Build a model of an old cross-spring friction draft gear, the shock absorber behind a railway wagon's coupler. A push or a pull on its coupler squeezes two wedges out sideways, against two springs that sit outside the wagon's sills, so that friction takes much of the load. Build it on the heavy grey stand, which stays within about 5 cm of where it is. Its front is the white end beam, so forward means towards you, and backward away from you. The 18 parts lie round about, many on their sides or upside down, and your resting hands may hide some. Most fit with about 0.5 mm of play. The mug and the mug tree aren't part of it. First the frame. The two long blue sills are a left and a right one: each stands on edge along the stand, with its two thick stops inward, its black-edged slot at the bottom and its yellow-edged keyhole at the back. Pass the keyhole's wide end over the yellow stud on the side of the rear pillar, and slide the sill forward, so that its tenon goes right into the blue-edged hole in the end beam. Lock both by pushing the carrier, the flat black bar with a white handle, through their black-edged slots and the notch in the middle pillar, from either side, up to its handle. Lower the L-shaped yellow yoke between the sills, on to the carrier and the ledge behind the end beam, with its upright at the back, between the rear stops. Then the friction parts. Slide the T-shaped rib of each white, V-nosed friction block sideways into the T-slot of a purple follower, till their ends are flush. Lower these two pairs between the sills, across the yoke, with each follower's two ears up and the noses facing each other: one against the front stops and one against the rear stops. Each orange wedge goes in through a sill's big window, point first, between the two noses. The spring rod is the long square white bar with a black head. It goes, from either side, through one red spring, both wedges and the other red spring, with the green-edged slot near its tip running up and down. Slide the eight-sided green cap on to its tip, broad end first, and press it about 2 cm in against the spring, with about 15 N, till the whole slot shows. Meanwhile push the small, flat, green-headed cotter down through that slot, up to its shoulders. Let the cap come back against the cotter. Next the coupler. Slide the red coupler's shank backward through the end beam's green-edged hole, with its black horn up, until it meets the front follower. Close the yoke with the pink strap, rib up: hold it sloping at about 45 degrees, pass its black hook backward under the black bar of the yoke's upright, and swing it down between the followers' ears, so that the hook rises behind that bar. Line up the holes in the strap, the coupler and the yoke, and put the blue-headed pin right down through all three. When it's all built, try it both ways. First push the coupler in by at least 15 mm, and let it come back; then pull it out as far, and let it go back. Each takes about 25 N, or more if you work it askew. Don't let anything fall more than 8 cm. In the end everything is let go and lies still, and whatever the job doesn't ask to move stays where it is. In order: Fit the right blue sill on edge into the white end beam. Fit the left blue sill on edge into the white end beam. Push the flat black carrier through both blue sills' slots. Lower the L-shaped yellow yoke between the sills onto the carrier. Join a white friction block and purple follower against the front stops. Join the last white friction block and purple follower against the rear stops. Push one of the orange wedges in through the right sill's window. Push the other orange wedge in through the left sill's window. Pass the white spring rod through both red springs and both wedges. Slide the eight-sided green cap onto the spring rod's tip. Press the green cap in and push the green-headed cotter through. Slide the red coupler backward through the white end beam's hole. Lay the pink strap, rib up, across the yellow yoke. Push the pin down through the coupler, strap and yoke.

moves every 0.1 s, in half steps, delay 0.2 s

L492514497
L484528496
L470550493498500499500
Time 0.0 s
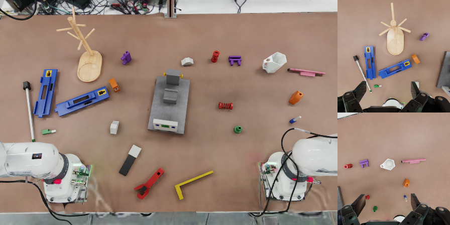C570 R651630411502600496598497479084e638590300 L380634400496600497600504500085e374588287

L459564491
L442588485496500499500
L430606476
L419624470494500498500
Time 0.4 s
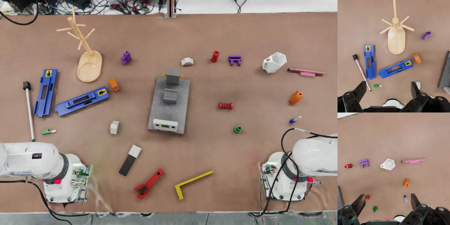C570 R651630411502600496598497479084e638590300 L376642400496600495600504501085e373588286

L415636465494500498500
L412640461492500497500
L412642461492500497500
L413642464492500497500
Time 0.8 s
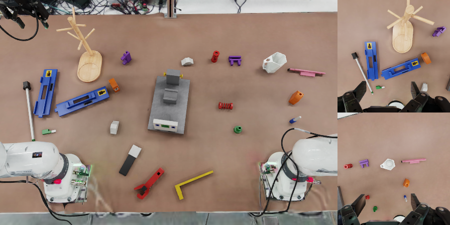C570 R651630411502600496598497479084e638590300 L364663397497599489600503502085e371588286

L413642470492500497500
L412644474490502498500
L410646478490502498500
L409648480490502498500
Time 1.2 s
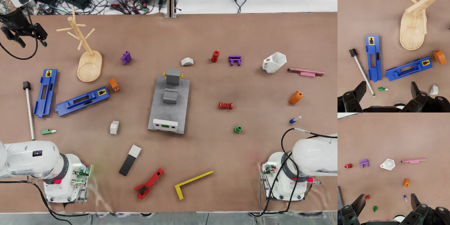C570 R651630411502600496598497479084e638590300 L352684391500599484600501504085e369588289

L406648483489502500500
L406648483489502500500
L406646483489502500500
L416632484493504502500
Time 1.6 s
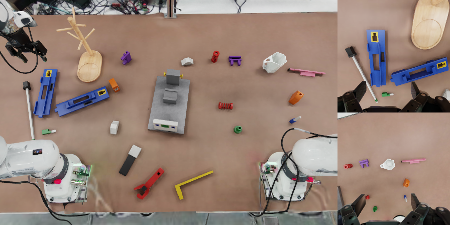C570 R651630411502600496598497479084e638590300 L341704388502598479600499506085e366590297

L427618484495504502500
L448594485497506503500
L465574485497506503500
L477554487499506504500
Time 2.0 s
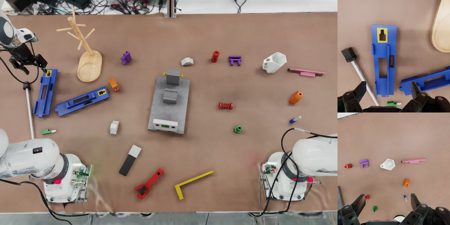C570 R651630411502600496598497479084e638590300 L330725385504597475600498507085e362595308

L483540489500506504500
L484524492500506504500
L485510494501506503500
L484502496501506503500
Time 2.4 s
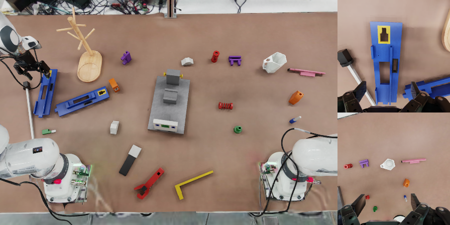C570 R651630411502600496598497479084e638590300 L329734384503596473600498507085e360598313

L484498496503506503500
L484498496503506503500
L484498496503506503500
L487498495
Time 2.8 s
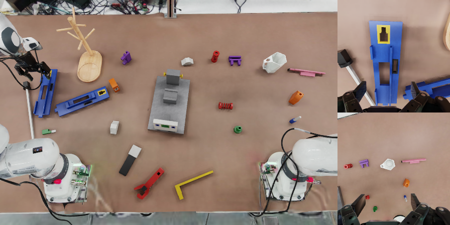C570 R651630411502600496598497479084e638590300 L328735384503596473600499506085e360598313

L493496495
L497496497
L501494498
L503494499
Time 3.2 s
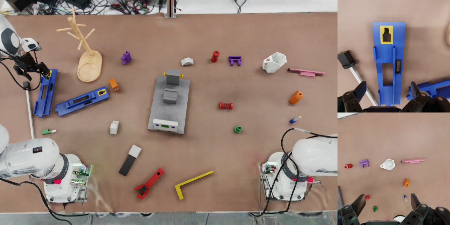C570 R651630411502600496598497479084e638590300 L327735383502597474600500504085e360598313

L503494499
L503496499
hold
hold
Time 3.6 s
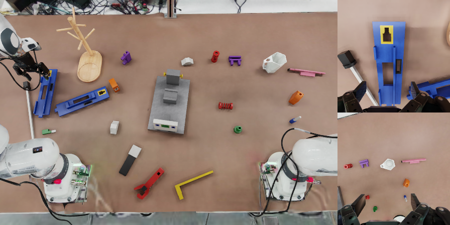C570 R651630411502600496598497479084e638590300 L326735383501597474600500504085e360598313

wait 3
L500524496
L500544489
L499566485
L497580484499500497500
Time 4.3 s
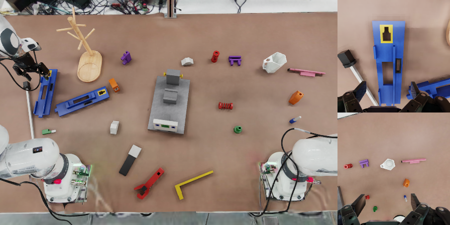C570 R651630411502600496598497479084e638590300 L327735383501597475600500504085e360598312

L494582487
L491578490
L491562495
L494548498501498496500
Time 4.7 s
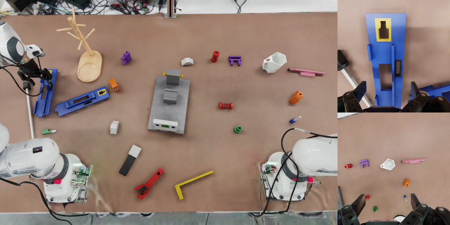C570 R651630411502600496598497479084e638590300 L327745379501597475600500503085e359600315

L497532501
L499520504
L500512504
L500510506
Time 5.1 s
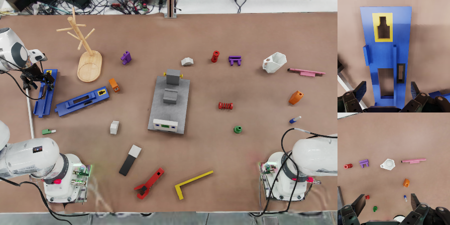C570 R651630411502600496598497479084e638590300 L326750378501597475600500503085e357602318

L502510505
L502510505
L502510505
L502510505
L504508506
L504504508
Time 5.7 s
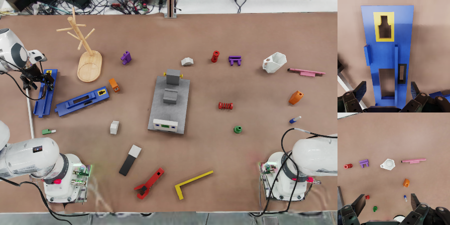C570 R651630411502600496598497479084e638590300 L326750378501597475600499503085e357602318

L504502508
L501498509
L500498506
hold
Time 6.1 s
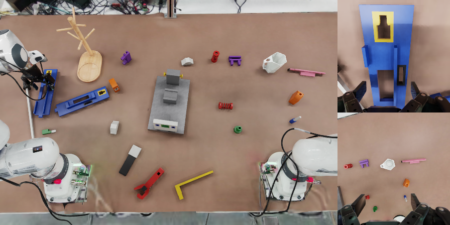C570 R651630411502600496598497479084e638590300 L326752378503597475600498504085e357602319

hold
hold
hold
hold
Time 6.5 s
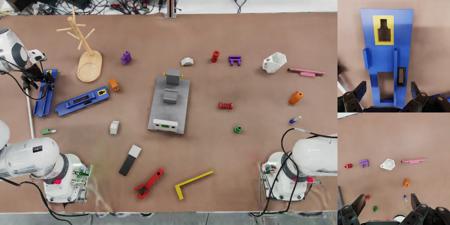C570 R651630411502600496598497479084e638590300 L326752379503597476600498504085e357603319

L501500496
L500502496
L500510494
L501516492
L501522492
L500526494
L500522496
L498520499
L497514501
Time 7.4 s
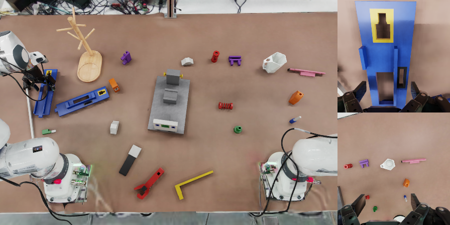C570 R651630411502600496598497479084e638590300 L326755377503596474600498504085e356604321

L499510502
L499504504
L499502504
L499500504
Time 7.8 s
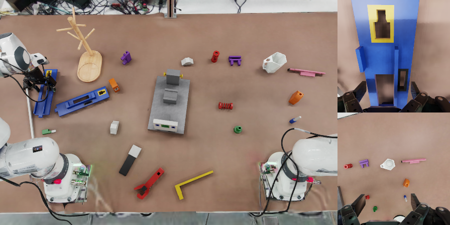C570 R651630411502600496598497479084e638590300 L326756377503596474600498504085e356605322

L499500504
L499500502502500501460
L500500500502500501460
L500500500502500501460
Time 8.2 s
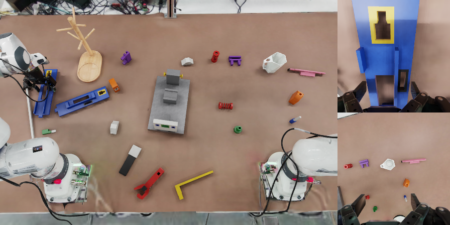C570 R651630411502600496598497479084e638590300 L326756377503597474600498504085e356605322

L500500500502500501460
L500500500502500501460
L500500500502500501460
hold
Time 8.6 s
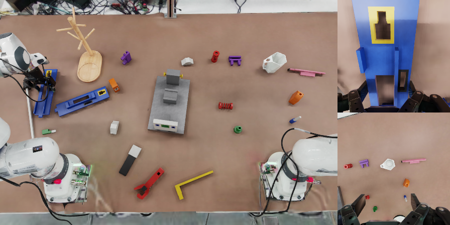C570 R651630411502600496598497479084e638590300 L326756378503597474600498504076e356605322

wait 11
L501482496
L501466496
L504438495
L507410492500498500490
L539388463496490499490
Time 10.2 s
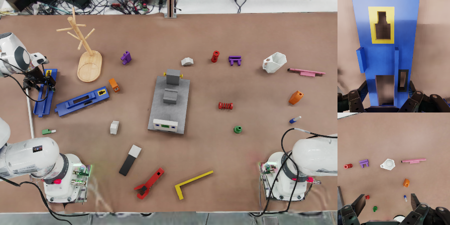C570 R651630411502600496598497479084e638590300 L326756378503597475600498504076e356604321

L568374436494482500490
R485504494502496501500 L608384403491472501490
R471508487504492501500 L634396383489466502490
R444514477505486504461 L654412376486460503490
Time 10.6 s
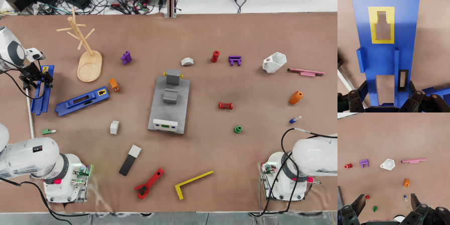C570 R651630411502600496598497479084e637590300 L329744376505597475600497508076e359599313

R423518465509480505461 L662422378485456505490
R393524448514468507462 L665424392485452507490
R371528433519458511478 L666426408484450509490
R351536418526446512492 L669424423481448510490
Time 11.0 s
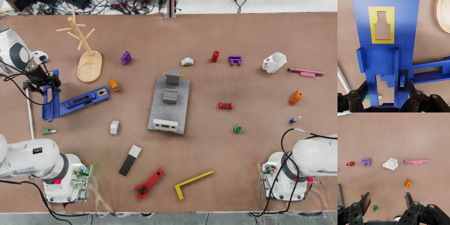C570 R644632411501600497599498484061e636589296 L350734362509595471596499527076e366590297

R343540406529438513500 L671424435481446510490
R340546401534430511500 L671424448479444511490
R340548401537426509500 L670424454478444513490
R344548402542424507500 L670424460476444513490
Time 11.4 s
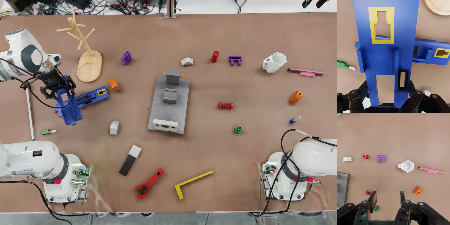C570 R619637402495599509599504516045e634587278 L379725352516593466584506554076e372587283

R347548406545422504500 L670424467474444514490
R352546410547422500500 L669424475473444516490
R355546413550422497500 L671420482471444515490
R358544416551422495500 L672420489470444517490
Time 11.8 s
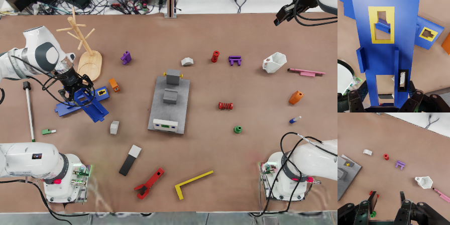C570 R597643393487596523587500549045e635588261 L402718348520590462568515572076e375587277

R359542419552424491500 L675420494469446516490
R359540419554426488500 L675422500467448515490
R359538420554428486500 L677426505465450515490
R356536422556430480500 L680432515462452516490
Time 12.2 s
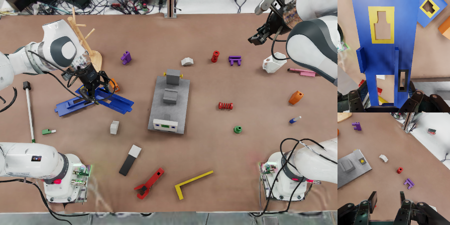C570 R574650382478589540562481576045e639592248 L427709346526587459544527586076e378587277

R358536422558432476500 L682434522462454516490
R359536427558438475500 L681434535462456516490
R358536429557442472500 L680434545462458516490
R354538434553448472500 L673436562463462514490
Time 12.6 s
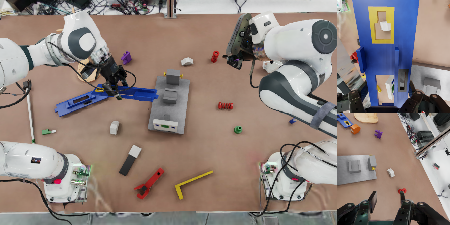C570 R550656371469579554530454584045e641594243 L452700348531584455519540589076e381588284

R349540440550454474500 L668438577465464515490
R361540460542466479500 L651444581468472512490
R372540477534474483500 L635452579470478512490
R401532504521484489500 L606464566476486513490
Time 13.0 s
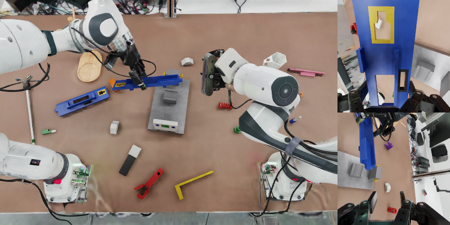C570 R528663358463567564499431572045e634595240 L477692357537579452498552585076e385592299

R423524523515490493500 L581472557482490515490
R446516536507496498500 L557478542486494514490
R460514539 L541480532490496516490
R473508528 L523484519493500514490
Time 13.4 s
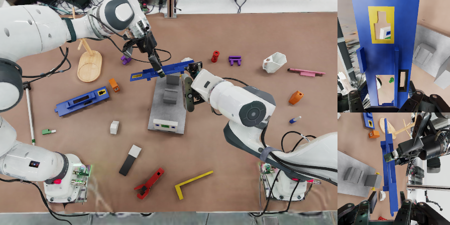C570 R514669356462562569487423562045e620597239 L493688366542574448490561579076e390599313

R479500516 L509488510497502514490
R483496506 L499492504497504514490
R484494503 L494494500497504514490
R487494501 L492496497497504514490
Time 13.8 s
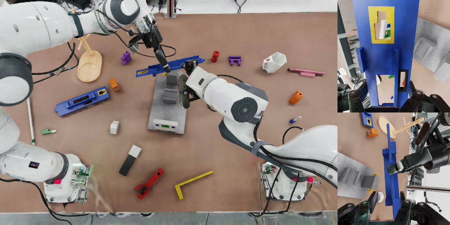C570 R512672360462562569486422562045e615597242 L498686370543573447488563577076e392603318

R489494502 L494496500499502515490
R490494505 L496496500498502512490
R493496506 L499496502499500508490
R496498505
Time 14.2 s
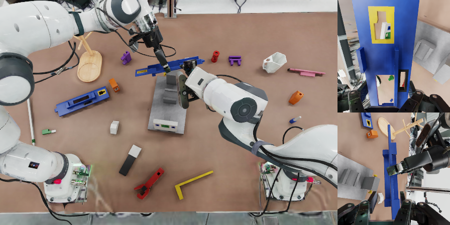C570 R511671359461561569487422561045e615597243 L497686369540574446487563577076e393603318

hold
hold
hold
hold
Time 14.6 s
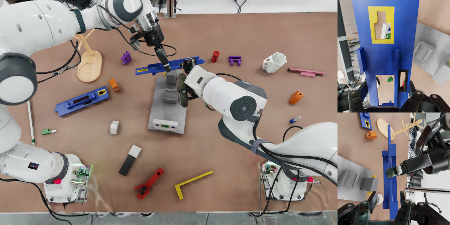C570 R510671360461561569488422562045e614596244 L498685370537575446485563576076e394604319

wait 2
R491510514499498497500
R481520529497496497500
R475526538
R474528542
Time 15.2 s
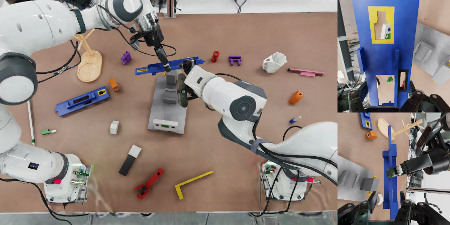C570 R510671361461561569487422562045e613596245 L498686370537575446485563576076e394604319

R478526537
R481522529
R484518522
R486516516
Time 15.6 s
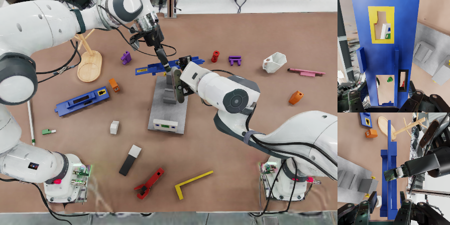C570 R507675366461562568485423562045e608596250 L498686370537575446485563576076e394604319

R488514515
R489512513
R491510512
R493510512
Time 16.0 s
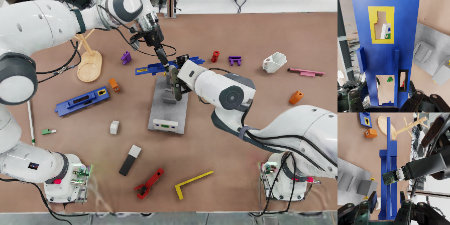C570 R504678369460562567485423563045e604596253 L498686370537575446485563576076e394604319

R495506509500500500495
R497504508500500500495
R499502504500500500490
R499502502500500500494
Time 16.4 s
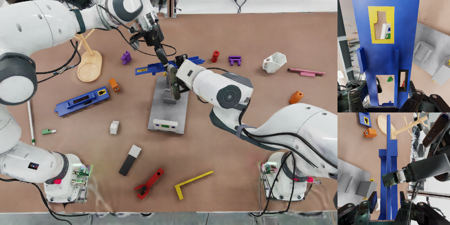C570 R504679370460562567485423562043e602597254 L498685370538575446485563576076e394604319

R499502502500500500489
R500502500500500500494
R500500500500500500489
R502500501500500500495
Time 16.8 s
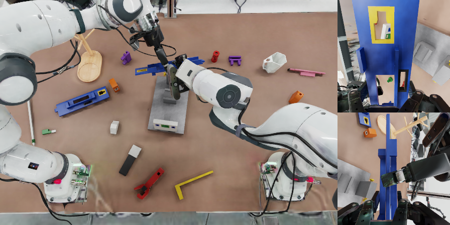C570 R503679370460562567485423562032e602597255 L497685370537575446485563576076e394604319

R500500500500500500471
R500500500500500500476
R500500500500500500477
R502498501500500500491
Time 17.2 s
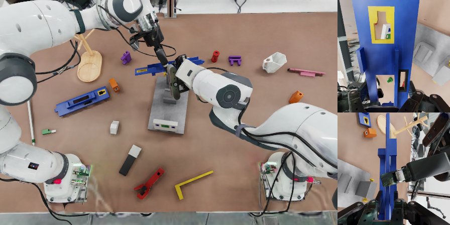C570 R503680370460562567485423562016e602597255 L497685370537575446485563576076e394604319

R502498501500500500491
R502498501500500500491
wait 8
L500500500500500500514
L499500502500500500510
L494488511500500500510
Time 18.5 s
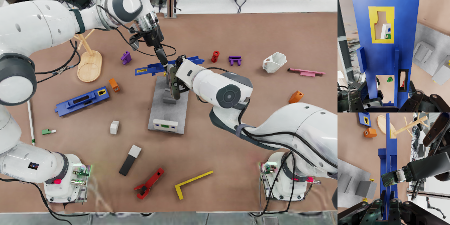C570 R504680371460562567485423562009e602597255 L497685370538575446485563576076e394604319

L487474519500500500507
L477452534
L466434545
L436428558497490503500
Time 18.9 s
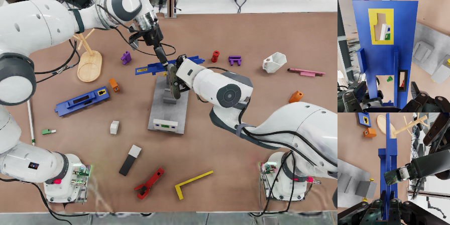C570 R504679371460562567486423563009e602597255 L497684371538575447485562577085e393604319

L407430568495480507500
R493500485497504501491 L370472557494462511485
R489500471494508504491 L346508537491448512485
R481500448486518510491 L331540515488436510485
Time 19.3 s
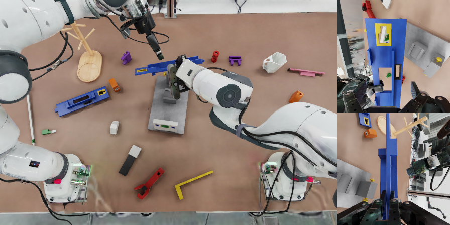C570 R503679370460562567486423563009e602597255 L488675380541576449482562577085e390602318

R475500433480526514491 L325560500486428510500
R468498414472538519491 L322568492485426507500
R464496401465548526491 L324566491485426507500
R473492394460558528491 L341556491486436503500
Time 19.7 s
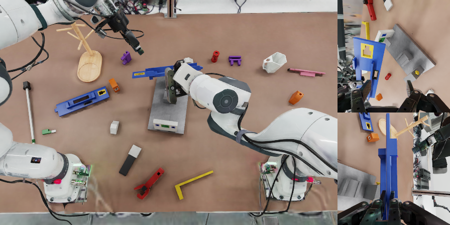C570 R501680363462566565493428569009e605596253 L465680386552574458460565565070e382595309

R485490390457566531491 L360548491487444501500
R519492407459570530491 L393534495489458500500
R550494422462574529491 L418524498492468499500
R572516460464578527491 L444514501494480498500
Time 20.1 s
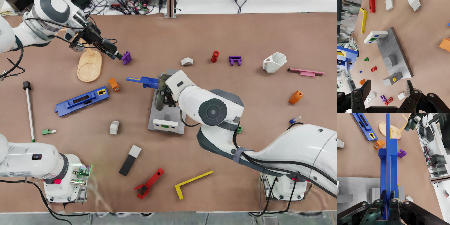C570 R496681346468575558521447582009e609596248 L440690386562573471441567545070e376590298

R583536488465580526491 L459510502496486499500
R584558516468582522491 L478502502499490497500
R581572530469582521491 L490496503499494497500
R573580540470584519491 L499492502
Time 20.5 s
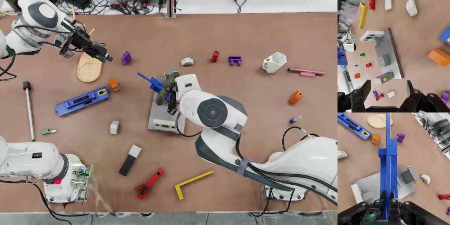C570 R504685338477584549556470577009e613597244 L430694386564572475437569536070e374590295

R563584542472584518491 L501490503
R556592544473586516491 L501490503
R551598542472586513491 L501490503
R547610545472586511491 L502492501
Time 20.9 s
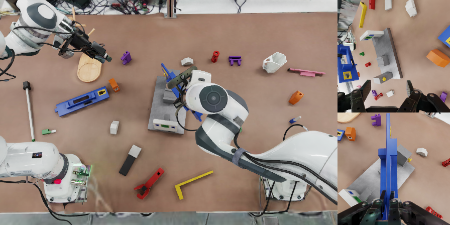C570 R515695344487590542585488551009e609597245 L429694386565572475436569535070e374590295

R543616546473586509491 L502494501
R525616543478576509491 L503496497
R512614538480568508491 L504498495
R488596526486548503491 L504500495
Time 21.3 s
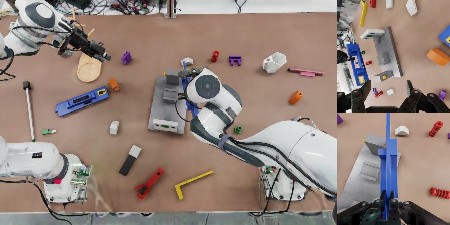C570 R523711351498594534599498513009e599600250 L429693387566572477437569535070e374589295

R473580516491532501491 L503500497
R467564509496518499491
R468554507501512498491
R478544507501508496491
